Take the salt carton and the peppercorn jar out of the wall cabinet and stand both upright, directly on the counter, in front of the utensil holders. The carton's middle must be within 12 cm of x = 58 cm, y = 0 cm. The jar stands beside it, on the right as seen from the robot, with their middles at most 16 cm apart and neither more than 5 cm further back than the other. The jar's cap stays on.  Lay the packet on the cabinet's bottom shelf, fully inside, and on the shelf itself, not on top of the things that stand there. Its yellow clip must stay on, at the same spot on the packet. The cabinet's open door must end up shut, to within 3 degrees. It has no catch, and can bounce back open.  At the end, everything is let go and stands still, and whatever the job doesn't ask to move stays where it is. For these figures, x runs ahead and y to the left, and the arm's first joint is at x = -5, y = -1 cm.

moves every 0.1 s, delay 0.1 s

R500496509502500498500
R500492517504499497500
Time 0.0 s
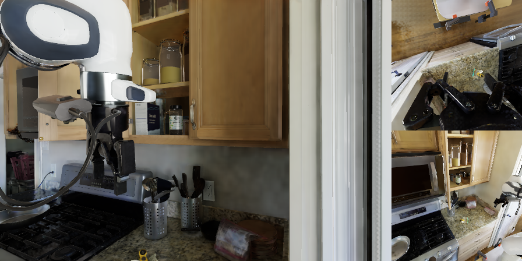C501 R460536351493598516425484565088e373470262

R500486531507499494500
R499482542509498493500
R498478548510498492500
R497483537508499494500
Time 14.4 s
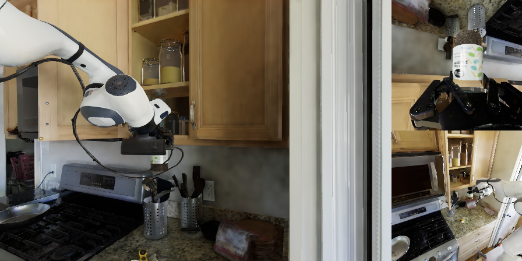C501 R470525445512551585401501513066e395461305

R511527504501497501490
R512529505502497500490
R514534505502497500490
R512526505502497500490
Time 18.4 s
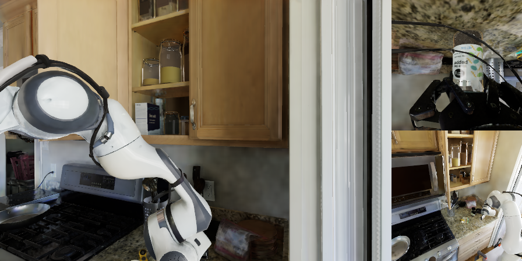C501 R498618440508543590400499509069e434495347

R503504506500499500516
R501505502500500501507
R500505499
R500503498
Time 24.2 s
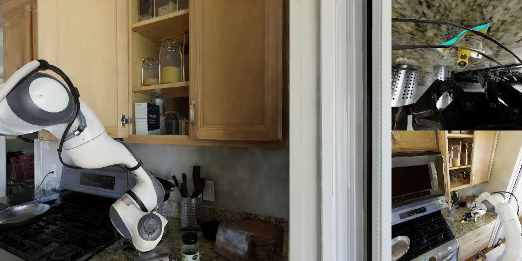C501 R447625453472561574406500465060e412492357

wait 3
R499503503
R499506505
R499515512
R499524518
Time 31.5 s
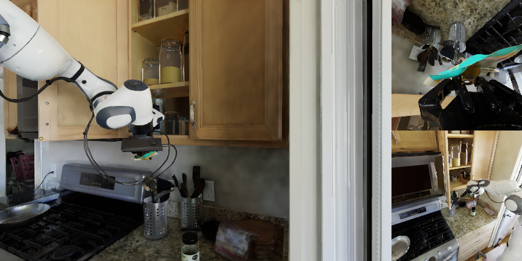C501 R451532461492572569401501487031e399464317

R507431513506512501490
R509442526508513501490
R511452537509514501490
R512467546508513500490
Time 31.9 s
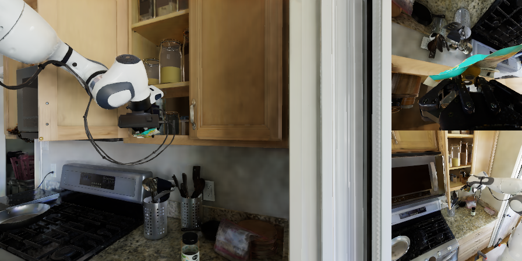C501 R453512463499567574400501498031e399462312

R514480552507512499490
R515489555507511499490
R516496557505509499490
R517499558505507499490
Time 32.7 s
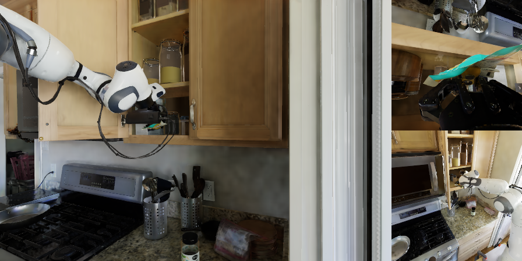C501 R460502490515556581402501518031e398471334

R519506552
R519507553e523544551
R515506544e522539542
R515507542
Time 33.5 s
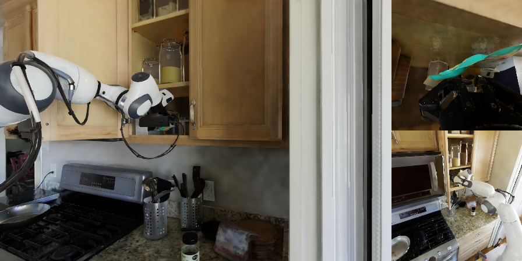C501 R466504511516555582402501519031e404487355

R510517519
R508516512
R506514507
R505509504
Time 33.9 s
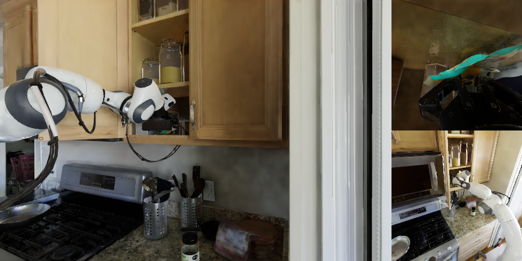C501 R468508517517555582402502519031e407495360

R504506502
R504504501500499502515
R504504501500499502515
R505505501500499502515
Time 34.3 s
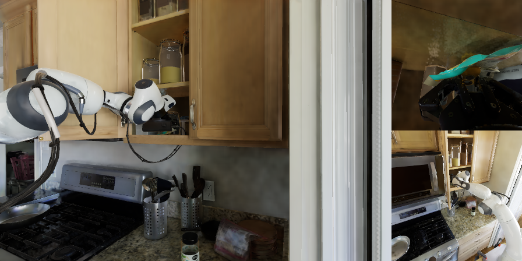C501 R468509518517555582402502519034e408496361

R505505501499499502508
R504505501
R502504501
R500503501
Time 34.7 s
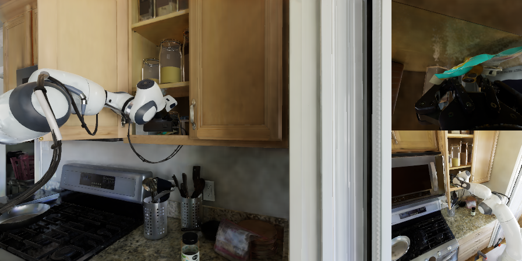C501 R469509517516556582402500519046e409497361

R499502501
R498501501
hold
hold
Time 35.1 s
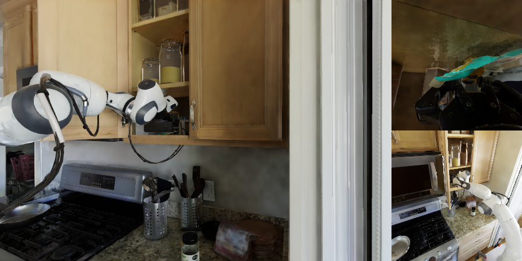C501 R469510518515556581402500518046e409498362

R500498497
R500496494
R499491488
R497486482
R496480472
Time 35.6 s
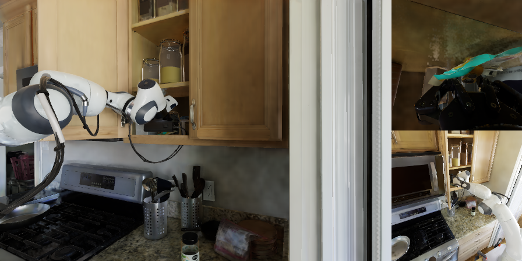C501 R469509518515556582402500518046e409497361

R494477463
R489473452
R484471445499498499500
R476472443501494499492
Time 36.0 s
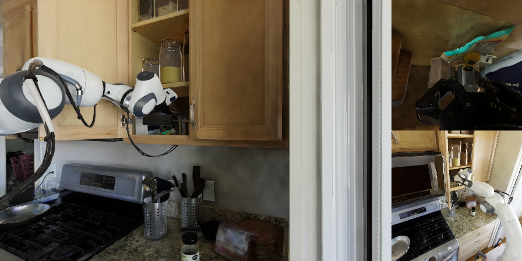C501 R469500512515555582402499518046e408490356

R469476443503489499492
R461482448506484499483
R455487453508481500489
R465495462506486499491
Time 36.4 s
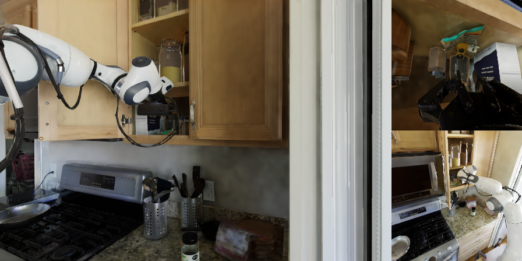C501 R461489502506551586400499507031e404478344

R468496467508488499490
R467494470510489499490
R468491475515491499484
R471489478518494499490
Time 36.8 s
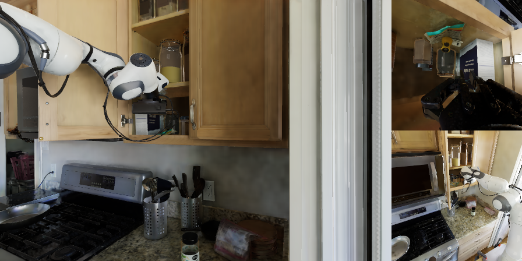C501 R452485497494543590400498494021e403472336

R475490483520498499488
R478492486521502500494
R482497489518503500490
R486503491513504499500
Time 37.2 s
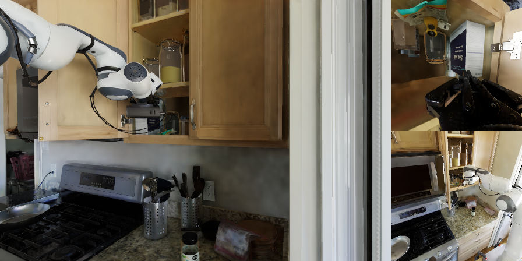C501 R443477496487518597401498487005e401469331

R491506492508504499495
R494508491506504499500
R496508492504504499500
R496509492504504499500
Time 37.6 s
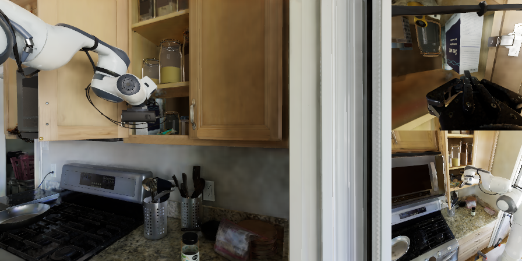C501 R438474498487506599401499487000e400469331

R498510491502504499500
R498510492502504499500
R498510493502503499500
R499511492501503499500
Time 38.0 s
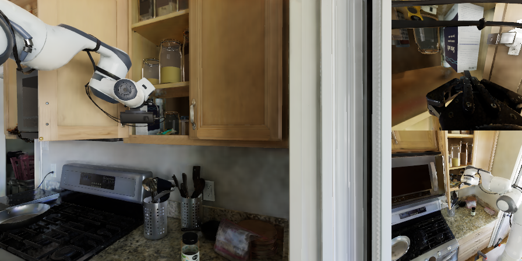C501 R436473498488500599401499488000e400469331

R500512492500503499500
R501512492499503499500
R501513492498502499500
R501513492498502499500
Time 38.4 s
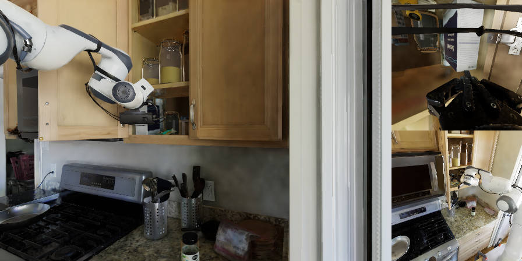C501 R436473498489498599401499489000e400469331

R501513492498502499500
R501512492498502499500
R501509492498502499500
R500504492
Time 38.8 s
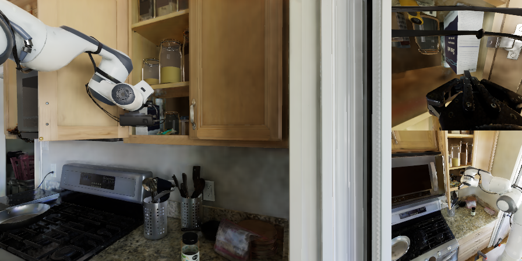C501 R436476498490499599401500490000e400469331

R499500494
R499499496
hold
hold
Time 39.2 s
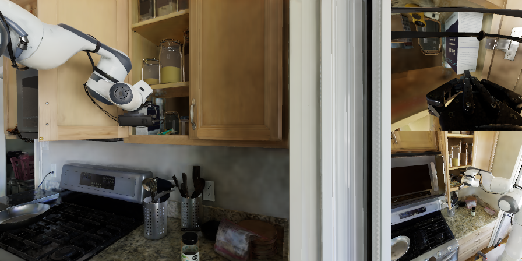C501 R437476496491500600400500491000e399468329

R499501503
R499501503
R500500503
R501500503
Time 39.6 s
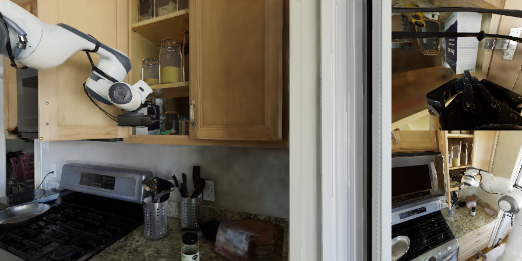C501 R436476496491500600400500491000e399468329

R501500502
R502500502
R502500502
R502500502
R501500506
R501500509
R500499518
R500498526
R501497530
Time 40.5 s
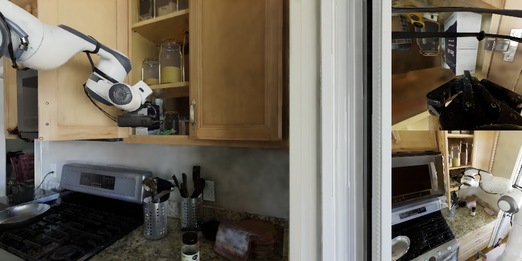C501 R436477497490500600400500490000e399469330

R502498532
R508498529
R513497525499502501500
R518496521499503502500
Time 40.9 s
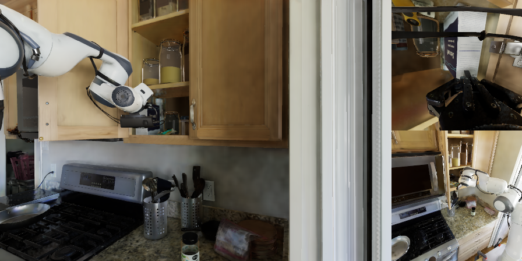C501 R435477503490500600400501490000e400472336

R520495518500504502500
R521495517500504502500
R522496518500504501500
R522496519500504501500
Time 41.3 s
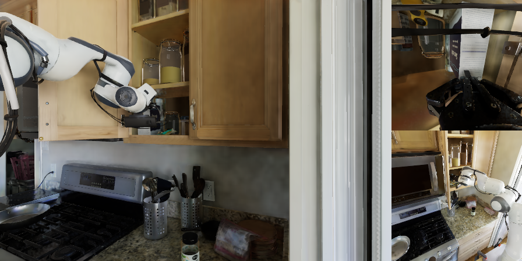C501 R441477507495500600400501495000e402475341

R522497521500504502500
R519497520500503502500
R516498519500503502500
R511498515
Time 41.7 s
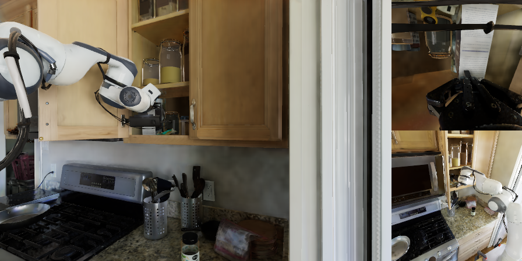C501 R446477510498500600400501498000e403478345

R506498512
R503498508500500501514
R502499504500500501507
R499499501500500501536
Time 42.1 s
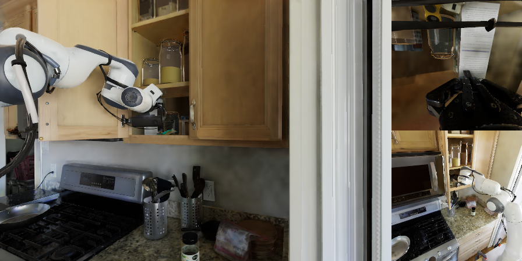C501 R448476512500500600400501500007e403480347

R497500498500500501527
R495501499500500501540
R493502500500500501540
R491503500500501501540
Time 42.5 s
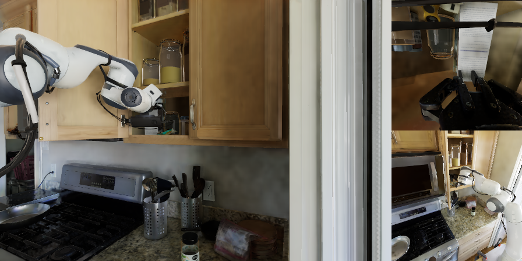C501 R448477512500500600400500500032e403480347

R493503500500501500537
R494503500500501500540
R495503500500501500534
R498502499500500500525
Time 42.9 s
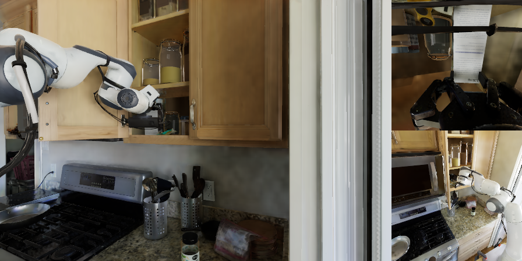C501 R445478512501500600400500501068e402480347

R499501499500500500516
R501501499500500500508
hold
hold
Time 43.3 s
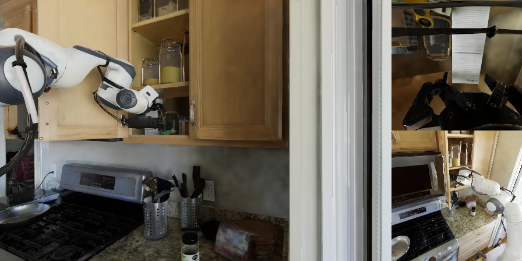C501 R444478513501500600400500501088e402480347

hold
R501501501
R502501502
R502501507
R503500511500499500500
R503499516
R503497520
R502497524
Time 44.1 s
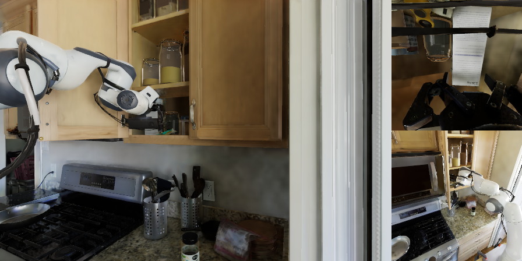C501 R445479514501500600400501501088e402481349

R502496526
R502496527
R503496527
R503496524
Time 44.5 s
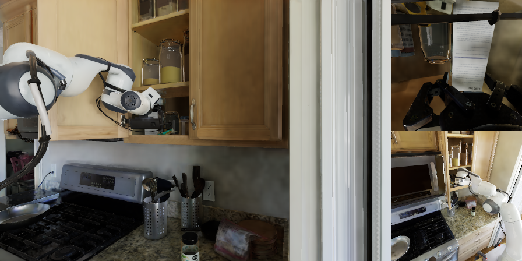C501 R445479519500501600400501500088e403486354

R503495521
R503495515
R502494511
R502494507
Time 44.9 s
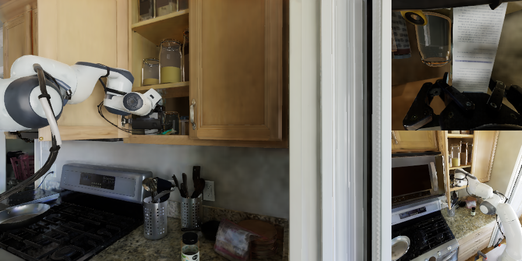C501 R445479524500501600400501500088e403492359

R502495505
R502496504
R501496504
R501498504500500502460
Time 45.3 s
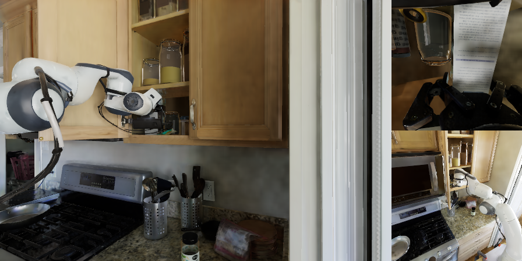C501 R446478524500500600400501500088e403493360

R500499503500500501460
R500500502500500501460
R501500501500500501460
R502501500500500501460
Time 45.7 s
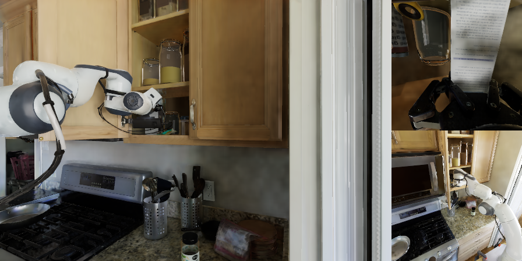C501 R445478525500500600400500500068e403494361

R501501500500500500460
R501501500500500500460
R501501500500500500460
R501501499500500500460
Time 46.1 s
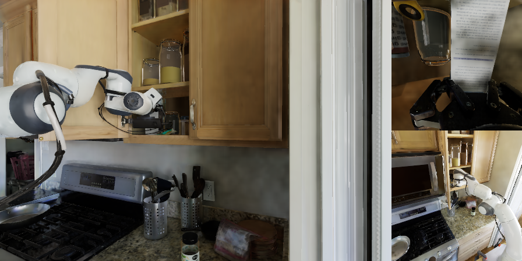C501 R446478525500500600400500500065e403495361

R500501499
R500501499
R500501499
R500501499
R500501499
R500501499
R501496499
R501492499
R502482497502500500490
R502473496
R499469484503502500490
R495465473504503500490
R489465459504504500490
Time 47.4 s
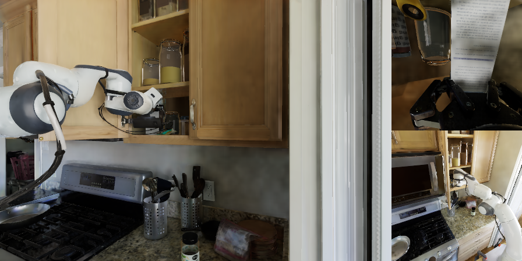C501 R447478525502500600400499502064e403494360

R482464448503503499490
R482465451502502498490
R480465445502501498490
R478467442502502498490
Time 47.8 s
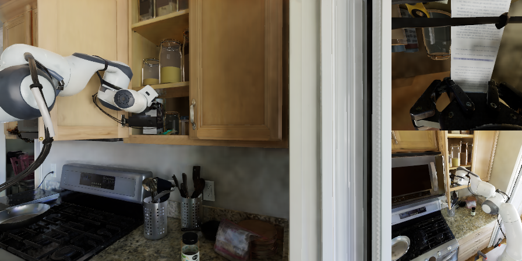C501 R446476518507499600400498507064e401487355

R480471449502501498490
R479472446502500497490
R478472443502499497490
R480472446503498497490
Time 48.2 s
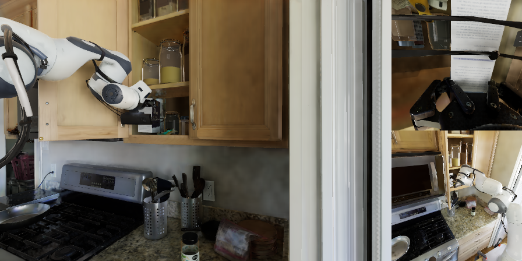C501 R443474506512499599401498512064e399476343

R482470441503497497490
R482469438504496498490
R482469435505495498490
R483469447506495498490
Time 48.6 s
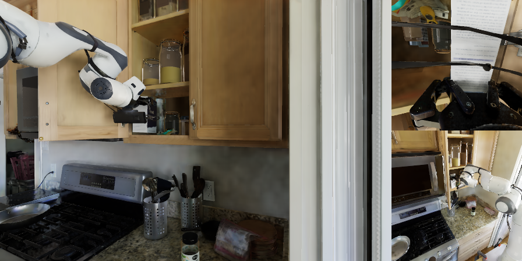C501 R440474494512502599401499512064e397469331

R483469446506494498490
R482469444507493498490
R481469440507492498490
R483469447507492497490
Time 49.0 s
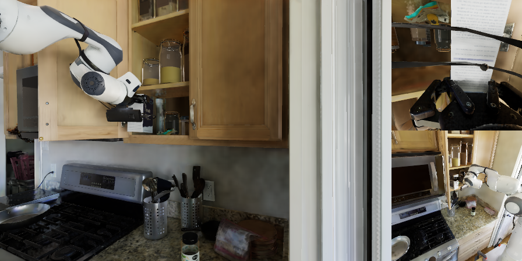C501 R438473482510502599401498511064e395464319

R483472445506492497490
R483476443506492498490
R483478444506492499490
R485489446506492500490
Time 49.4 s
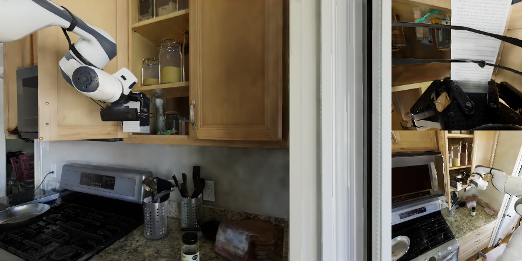C501 R437473471508503600400500508064e394461307

R488498449507492500490
R489499457507492500490
R493506465507493500490
R496510472507494498490
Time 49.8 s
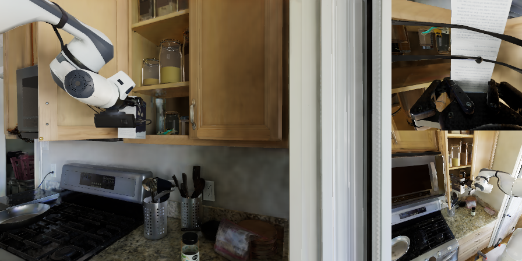C501 R437480460504503600400498504064e393460297

R498513476507494498490
R498502481508496498490
R500501482508496498490
R501501483509497498490
